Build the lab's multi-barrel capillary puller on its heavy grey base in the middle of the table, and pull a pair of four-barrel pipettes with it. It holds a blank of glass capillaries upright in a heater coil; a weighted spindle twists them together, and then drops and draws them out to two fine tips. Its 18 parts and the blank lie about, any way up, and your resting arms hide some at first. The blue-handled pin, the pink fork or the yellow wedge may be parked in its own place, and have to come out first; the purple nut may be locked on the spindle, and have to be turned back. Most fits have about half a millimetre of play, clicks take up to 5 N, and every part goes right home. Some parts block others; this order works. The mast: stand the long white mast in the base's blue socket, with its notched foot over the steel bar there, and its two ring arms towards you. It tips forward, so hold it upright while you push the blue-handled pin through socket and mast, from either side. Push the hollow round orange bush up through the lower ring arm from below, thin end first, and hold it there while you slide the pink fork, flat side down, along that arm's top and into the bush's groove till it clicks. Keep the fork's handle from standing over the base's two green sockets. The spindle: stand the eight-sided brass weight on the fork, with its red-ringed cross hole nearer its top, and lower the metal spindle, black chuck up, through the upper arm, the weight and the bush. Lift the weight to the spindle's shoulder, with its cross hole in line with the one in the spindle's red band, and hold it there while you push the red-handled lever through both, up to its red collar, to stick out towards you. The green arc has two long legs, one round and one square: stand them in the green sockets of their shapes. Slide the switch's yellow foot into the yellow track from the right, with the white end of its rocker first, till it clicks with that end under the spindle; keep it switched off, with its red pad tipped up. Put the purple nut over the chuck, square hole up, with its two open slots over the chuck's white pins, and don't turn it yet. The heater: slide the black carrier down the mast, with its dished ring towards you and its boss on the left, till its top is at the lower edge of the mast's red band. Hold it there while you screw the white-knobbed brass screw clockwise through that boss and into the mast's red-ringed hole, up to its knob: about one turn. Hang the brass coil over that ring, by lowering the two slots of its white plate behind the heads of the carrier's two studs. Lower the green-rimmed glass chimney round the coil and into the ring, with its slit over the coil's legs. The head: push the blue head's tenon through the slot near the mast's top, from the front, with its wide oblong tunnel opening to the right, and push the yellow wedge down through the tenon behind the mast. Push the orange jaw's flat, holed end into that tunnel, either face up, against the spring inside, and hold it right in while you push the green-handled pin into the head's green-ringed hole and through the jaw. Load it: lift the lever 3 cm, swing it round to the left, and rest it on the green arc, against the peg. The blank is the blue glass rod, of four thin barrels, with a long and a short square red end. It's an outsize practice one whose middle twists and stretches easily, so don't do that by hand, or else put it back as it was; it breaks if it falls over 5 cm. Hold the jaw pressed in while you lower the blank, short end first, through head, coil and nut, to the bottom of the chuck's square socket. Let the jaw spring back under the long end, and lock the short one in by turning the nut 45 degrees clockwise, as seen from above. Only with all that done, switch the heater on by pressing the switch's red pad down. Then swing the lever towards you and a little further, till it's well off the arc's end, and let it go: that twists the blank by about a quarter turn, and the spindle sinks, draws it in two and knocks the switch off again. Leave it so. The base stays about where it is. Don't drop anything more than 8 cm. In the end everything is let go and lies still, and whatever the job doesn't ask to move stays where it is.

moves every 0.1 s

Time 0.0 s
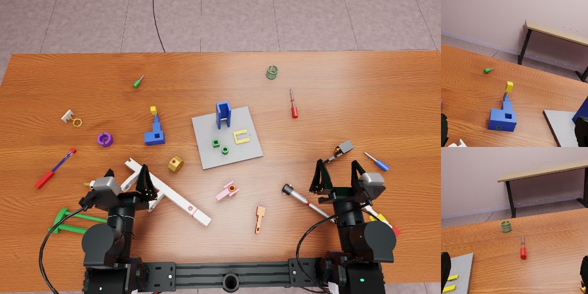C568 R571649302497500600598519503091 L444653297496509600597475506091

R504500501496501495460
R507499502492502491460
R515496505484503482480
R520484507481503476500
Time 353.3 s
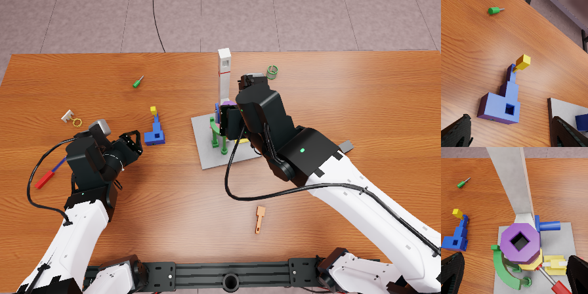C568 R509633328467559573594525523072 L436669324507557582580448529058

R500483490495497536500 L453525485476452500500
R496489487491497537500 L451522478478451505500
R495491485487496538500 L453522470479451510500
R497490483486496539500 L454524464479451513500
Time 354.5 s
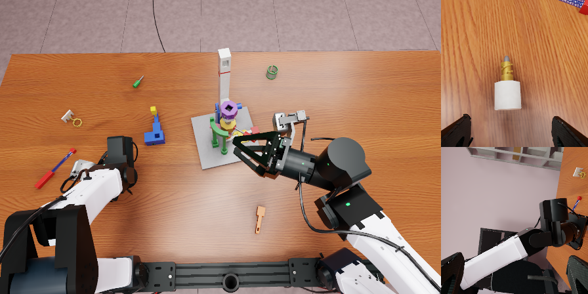C568 R507620296405502530505599509072 L411690296434575511517500599058

R508502475485487508500 L493497498499498505500
R506501490490493504500 L494498498499498504500
R506499500494498502500 L495498498499498504500
R506500504497501501500 L495498498499498504500
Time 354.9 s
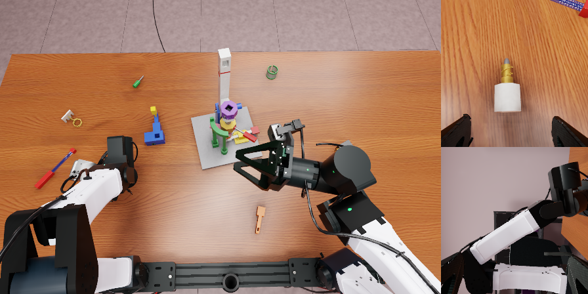C568 R507620290402500519500600499072 L411690297434574511516499599058

R507500507498503500500 L495498498499498504500
R507500508499504500500 L495499498499498504500
R507500508500504500500 L495499498499498504500
R507500508500504500500 L496499498499499503500
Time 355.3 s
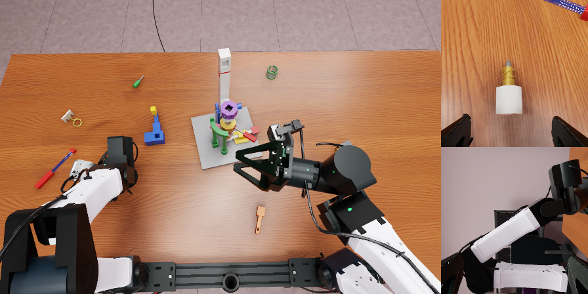C568 R507620290402500519500600499072 L410690296433573511516500599058

R507500508500504500500 L497499499
R507500508500504500500 L497499499
R507500508500504500500 L497500498
R505500507500503500500 L497500498
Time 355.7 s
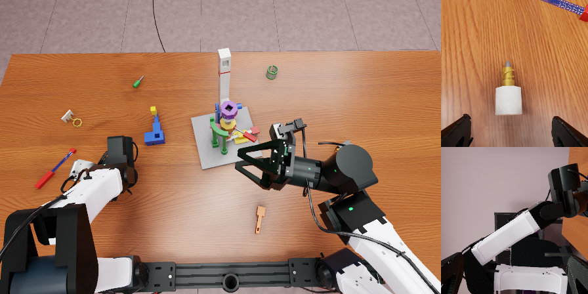C568 R508620291402500520500600499072 L410690296433573511516499599058

R503500504 L497500498
R502500503 L497500498
R501500502 L497500498
R501500502 L497500498
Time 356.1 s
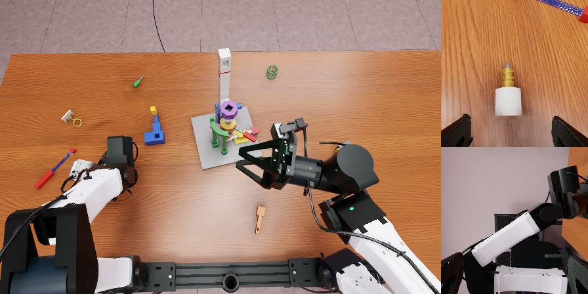C568 R508620292402500521500600499072 L410690296432573511515499599058

R501500502 L498500498
R501500502 L498500498
R501500502 L498500498
R501500502 L498500498
L498500498
L498501499
hold
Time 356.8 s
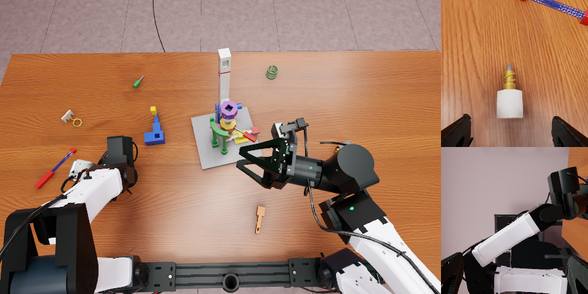C568 R509620292402500521500600499072 L409689296431572510515500599058

hold
hold
hold
L496506500499498500500
L492511501499497501500
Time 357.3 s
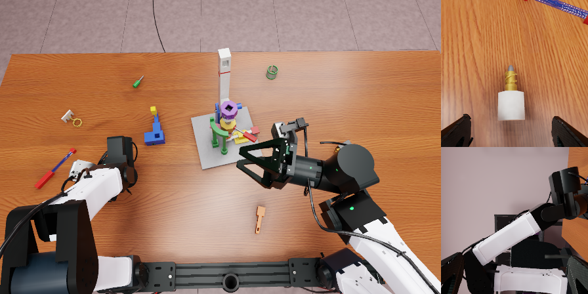C568 R509620292402500522500600499072 L409691296431572509514501599058

L489516501499497501500
L488518502500497501500
L489517500
L492517497
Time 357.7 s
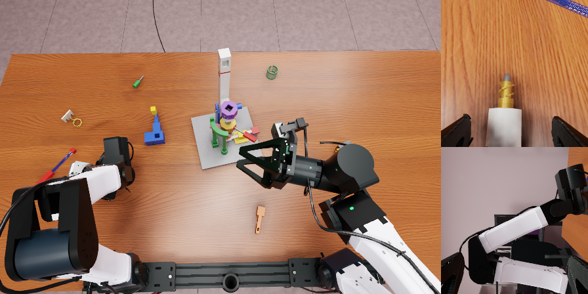C568 R509620292402500522500600499072 L404696298430571508509499600058

L496511496497501500500
L499506496497502500500
L501502497
L501502498
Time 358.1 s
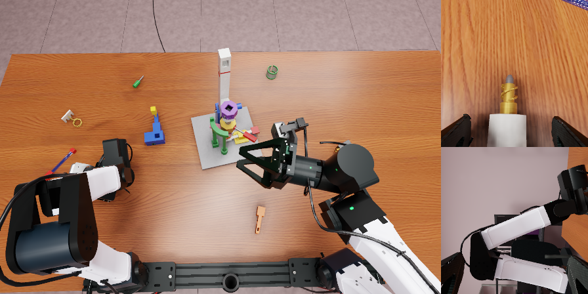C568 R509620292402500522500600499072 L404698297430571507510500599058

L501501498
L501501498
L501501498
L501501498
L501501498
L501501498
hold
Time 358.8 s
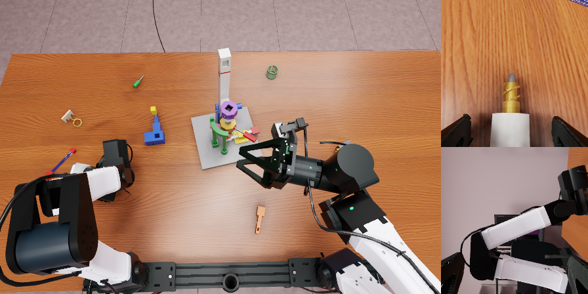C568 R509620292402500522500600499072 L404699297430571507511501599058

hold
hold
hold
L500500501500500500460
L500500501500500500460
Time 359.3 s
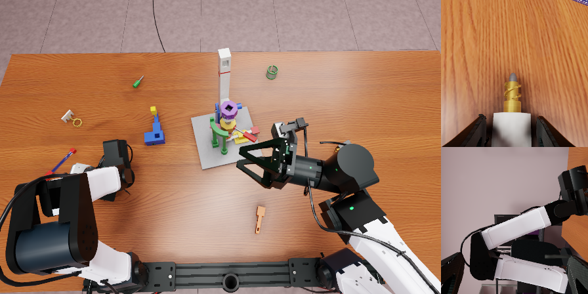C568 R509620292402500522500600499073 L404699296430571507511502599030

L501500501500500500463
L500500501500500500477
L500500501500500500478
L500500501500500500478
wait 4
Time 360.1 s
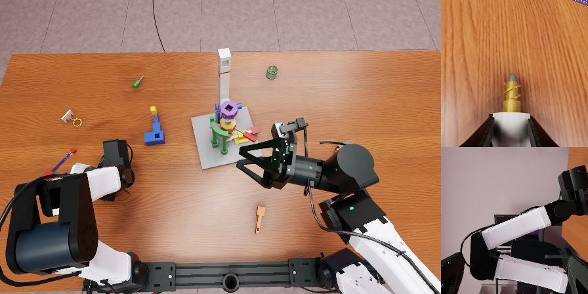C568 R509620292402500522500600499073 L404699296430571507511502599023

R493500502500500500462 L500489501
R486499503500500500462 L500479501
R481497505500501501482 L503466507501502499490
R478493505 L505456518505505498490
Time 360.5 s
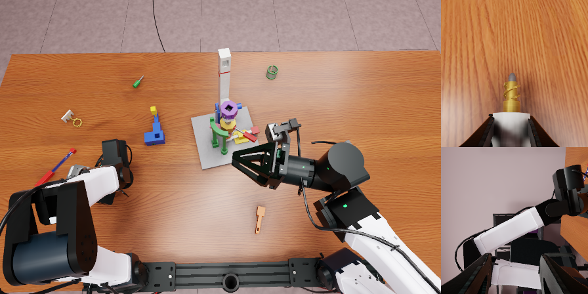C568 R505623292402502520501600496035 L404694293431572502511508599023

R485490505502502501500 L516457534505516494490
R492487504503502502500 L528464542501525490490
R496486503504502502500 L545468546497537486490
R496488501503501502500 L556467548495544484490
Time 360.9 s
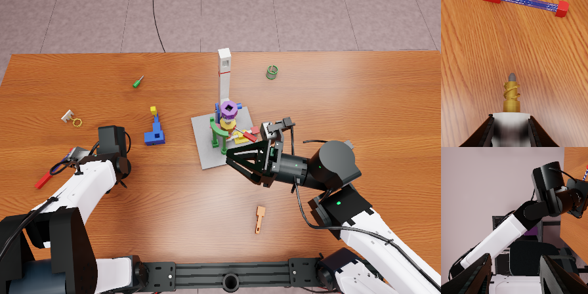C568 R503623294402502522501600496035 L412684302440579514535509593023

R496488500503500502500 L565461546497550485490
R496488500503500502500 L570457543498553485490
R496489500503500502500 L574453534499555486490
R496488499503500502500 L576450528500556487490
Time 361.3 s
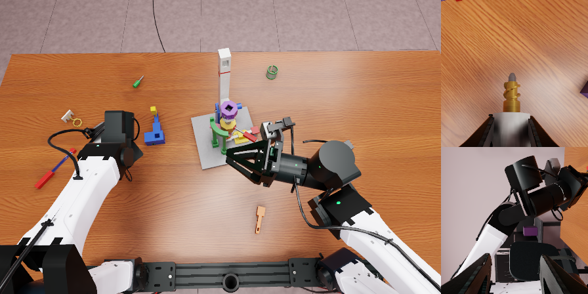C568 R503623294402502522501600496035 L430674313464587533576507564023

R496489499503500502500 L578446519503557489490
R497489499 L579443513505558489490
R497489499 L579440503507558490490
R496489499 L579438497510559491490
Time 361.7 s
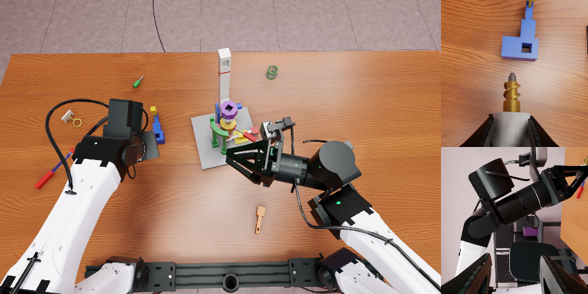C568 R503622294402502522501600496035 L451659315494590544599499515023

R497489499 L578435486512559491490
R497489499 L576433479514559491490
R496489499 L572432471516558490490
R496489499 L569431465518557490490
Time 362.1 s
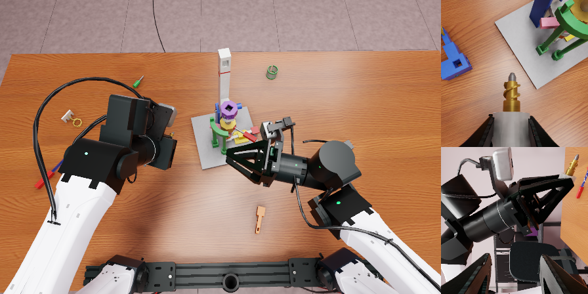C568 R503622294402502522501600496035 L470643309526585546592494460023

R497489499 L561435460518553490490
R497489499 L554439459519549490490
R497489499 L543448463516540491490
R497489499 L536456466514533491490
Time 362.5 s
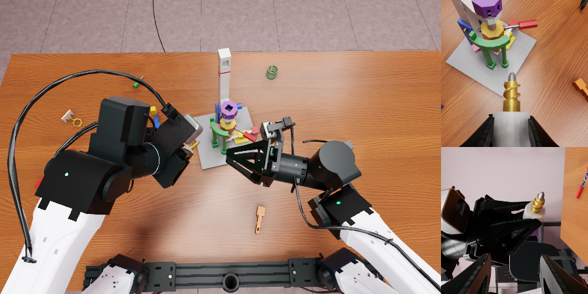C568 R503622294402502522501600496035 L484629300549577540566497425023

R496489499 L525467476510523492490
R497490499 L517475484507515493490
R498493500 L513480489505510494490
R499495500 L511482491504507494490
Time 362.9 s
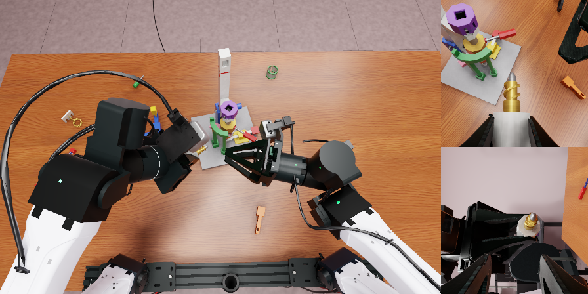C568 R502621294402501522500600498035 L487627297555575538557499418023

R499495500 L510482491504506494490
R499495500 L510482491503505495490
R499495500 L510483491503505495490
R499495500 L509482492503505495490
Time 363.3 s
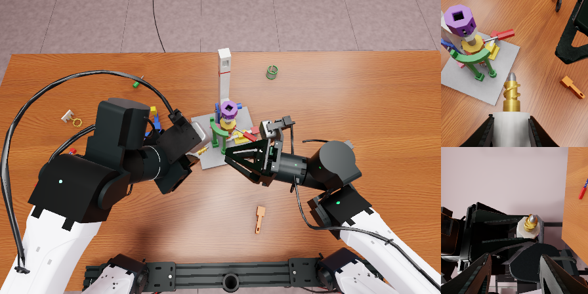C568 R502621294402501522500600498035 L487626297555575537556499417023

R499495500 L509483492503504495490
R499495500 L509483493503504495490
R499496500 L509483493503504495490
R499497500 L508483493503504495490
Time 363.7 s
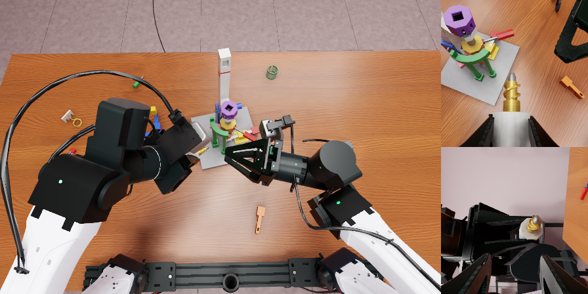C568 R502620294402500522500600499035 L487626296555575537556499417023

L508483493503504495490
L508483493503504495490
L508483493503504495490
L508483493503504495490
L508486493503504495490
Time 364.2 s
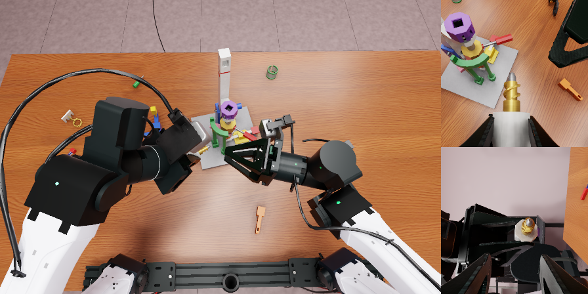C568 R502620294402500522500600499035 L488624296557573538555500416023

L506491494502503496490
L503495497501502498490
L502498499
L502498499
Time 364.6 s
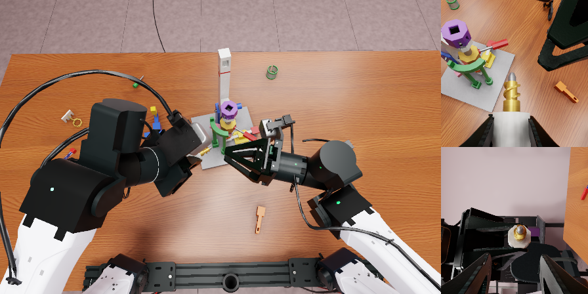C568 R502620294402500522499600499035 L489623295559571537554500416023

L502499499
L502498500
L502499500
L502499500
R493501502 L502499500
R486501505499500500500 L502499500
R480503508 L502499500
R478503510
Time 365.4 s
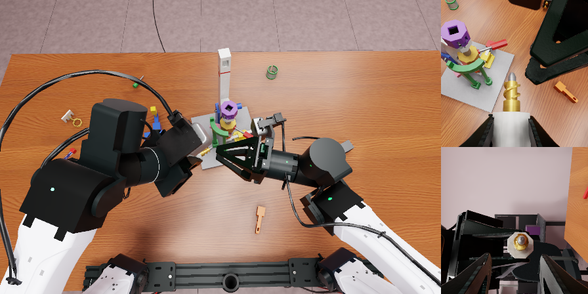C568 R497620295402500520499600499035 L489623295559571537553499415023

R478503509
R480502509
R488502507
R495502505
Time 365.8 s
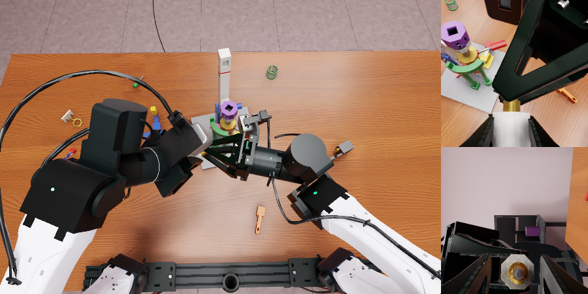C568 R491620296402500521500600498035 L489622295560571537553499415023

R499501503
R500501502
R500501502
R500502501
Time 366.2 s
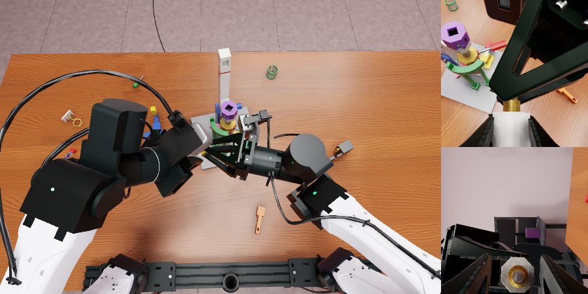C568 R491620297402500522500600498035 L489622295560571537553499415023

R500502501
R500502501
R500502501
R500502501
R500502501
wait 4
R500500500499500501465
R500500500499500501465
R500501500499500500489
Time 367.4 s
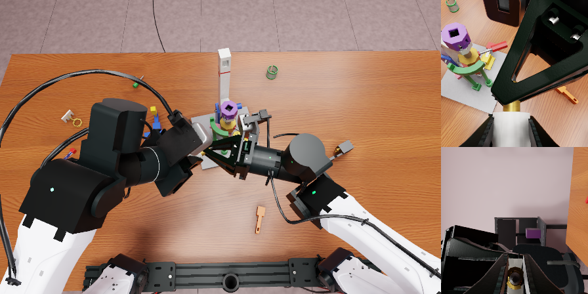C568 R491620297402500522499600498012 L489622295560571538553500415023

R501502500499500500489
R501501500499500500489
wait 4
L499500500499499500525
R501502500 L497500501500498500525
R501502499 L499500500502499495520
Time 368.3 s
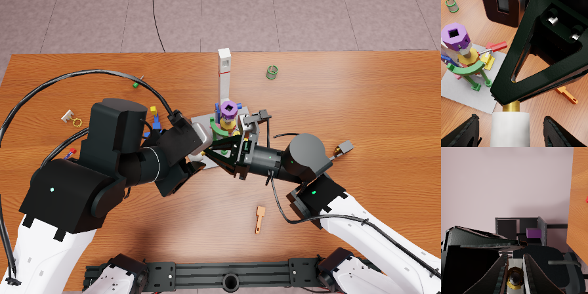C568 R491620297402500522499600497012 L489621295561570538553500415047

R500502499 L500500500505500491500
R500502499 L499503496507500486500
R501502499 L496507496507499483500
R501502499 L495508495506499481500
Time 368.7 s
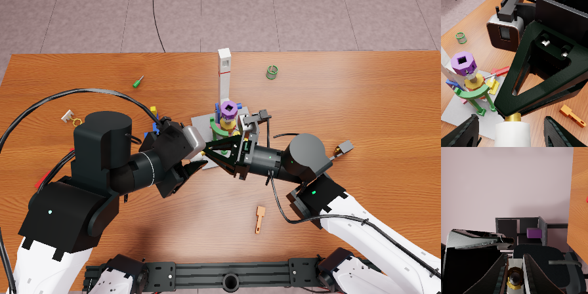C568 R491620297402500522499600497012 L490619296571553547552506415047

L496509495505500481500
R500502499 L497510494503500482500
R500502499 L498511494502500482500
R501502499 L497511495501500483500
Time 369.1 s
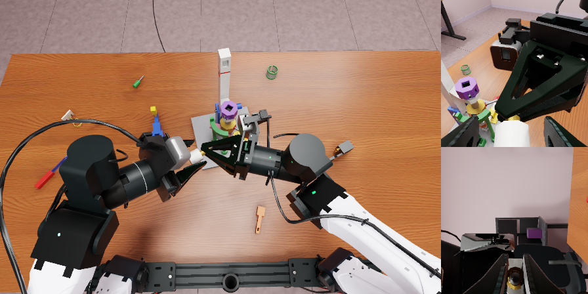C568 R491620297402500522499600497012 L490618295580530552552508415047

R501502499 L497512496500500484500
R500502499 L496513497499499485500
R500502499 L496513498498499486500
R501502499 L495513499497499487500
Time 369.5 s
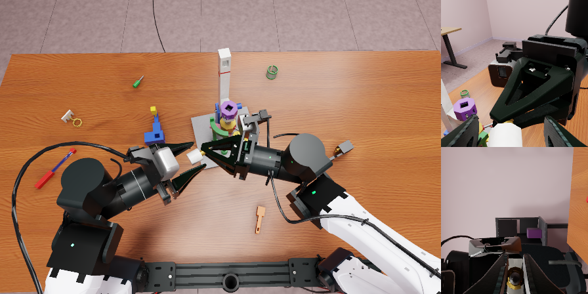C568 R491620297402500522499600497012 L490616294585510552551509414047

R501502499 L495514501496499488500
R500502499 L495515501496498489500
R500502499 L495515501495498490500
R501502499 L495514503494497494500
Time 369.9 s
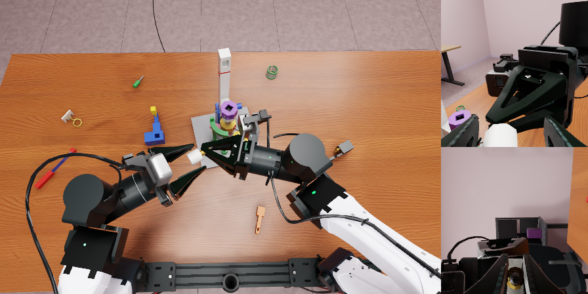C568 R491620297402500522499600497012 L490617293587499550550507414047

R501502499 L494514504493497496500
R500502499 L494512505494496498500
R500502499 L494512505495496499500
R501502499 L494511505495496499500
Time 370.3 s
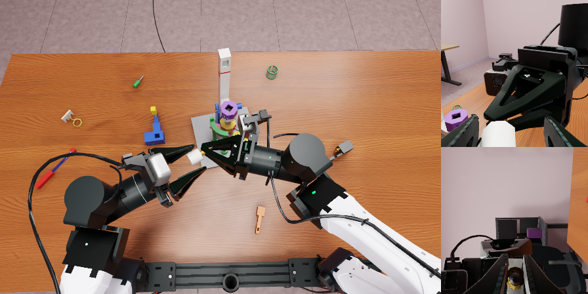C568 R491620297402500522499600497012 L490617293587498550550505413047

R501502499 L494511505495496500500
R500502499 L494511505496496500500
R500502499 L494511505496496500500
R501502499 L494510505496496500500
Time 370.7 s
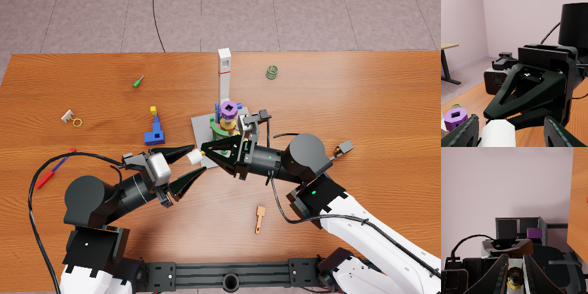C568 R491620297402500522499600497012 L490617293587498550550504413047

R501502499 L494510505496496500500
R500502499 L494510505496496500500
R500502499 L494510505497496500500
R501502499 L494510505497496500500
R501502499 L495510504497496500500
R500502499 L495509504497497499500
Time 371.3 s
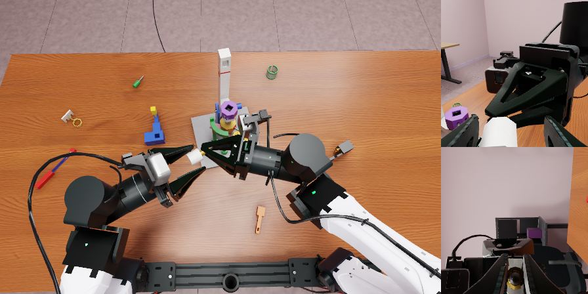C568 R491620297402500522499600497012 L490618293586499550550503414047

R500502499 L495509504497497500500
R501502499 L496509505497497500500
R501502499 L496508504497497500500
R500502499 L496508504497497500500
R500502499 L496508504497497500500
R500502499 L496508504497497500500
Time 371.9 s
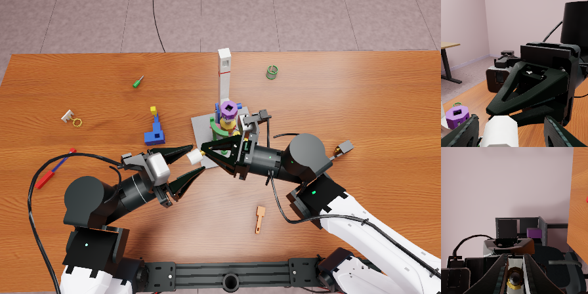C568 R491620297402499522499600497012 L490618293586499551551503414047

R501502499 L496508504497497500500
L497507504498497500500
L498505503
R500502499 L498502502
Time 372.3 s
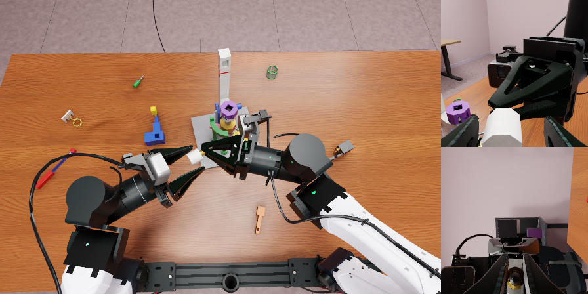C568 R491620297402499522499600497012 L489620294586500551551502414047

R500502499 L498501502
R500502499 L499501502
R500502499 L497503504498498500493
R501502499 L496505505496498500493
R501502499 L496505505496498500488
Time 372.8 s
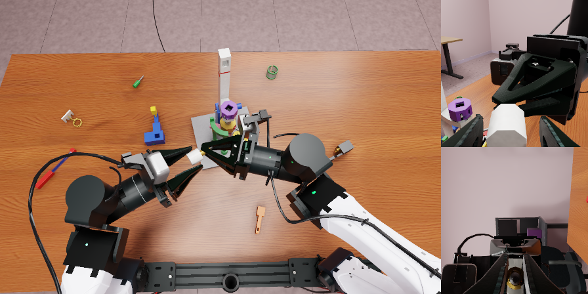C568 R491620297402499522499600497012 L489620294585501553553500415039

R500502499 L498502503498499500491
R500502499 L500501502499499500464
L500500502499499500467
L500500501499500500478
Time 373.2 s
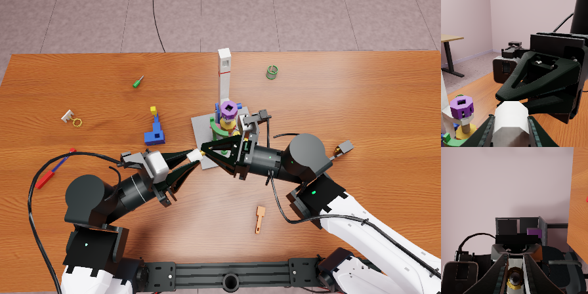C568 R491620297402500522499600497012 L488621294585501553553499415023

L501500501499500500478
L501500501499500500478
R500502499
R500502499
R501502499
hold
hold
hold
R500502499
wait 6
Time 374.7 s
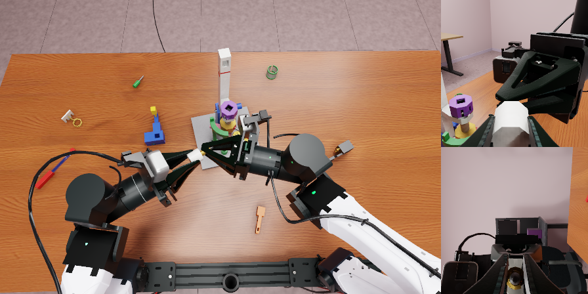C568 R491620297403500522499600496012 L488621295585502553553499415023

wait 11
R501498501500501500490
R501496503499501501490
R501496502499501501532
R500496501498501501532
R500496501498501501522
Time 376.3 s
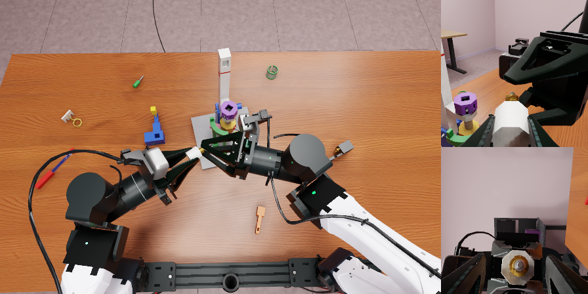C568 R491620297403499522499600499043 L488622296583502556556497417023

R500497501496501502500 L502498496502502500490
R501497502495501502500 L502497495502503500490
R501498502494501502500 L502498495502503500490
R513503499493501501500 L502498495502503500490
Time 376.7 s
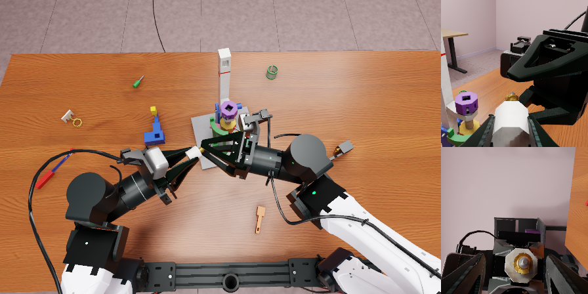C568 R491620297403499523499600501043 L488622296583502556556496417023

R524507495492501500500 L503498495503503501490
R533506503492505499500 L503498495503503501490
R533506510491509498500 L502498495503503501490
R533511529489519496500 L502498495502503501490
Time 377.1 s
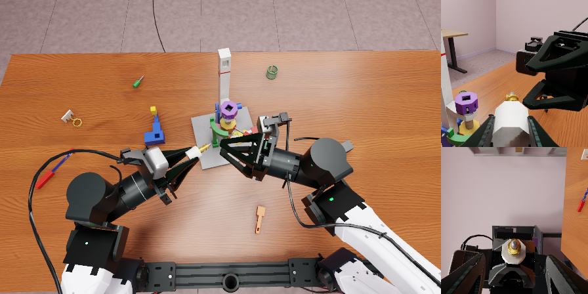C568 R501622299405502530502600498043 L488622296583503556556496417023

R534516545488529494500 L503498495502503500490
R540527558486537489500 L503497495503503500490
R547532565485542486500 L502497495503503501490
R552537563486542482500 L502497495503503501490
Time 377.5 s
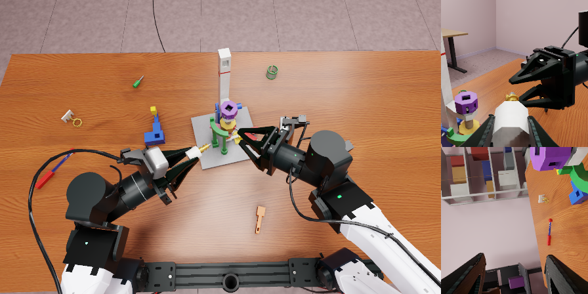C568 R512636312421525556516597480043 L488622296583503556556496417023

R554539558487540480500 L502497495503503501490
R554539547488536479500 L503497495503503500490
R554536539489532479500 L503497495503503500490
R555531530490530478500 L502498495503503501490
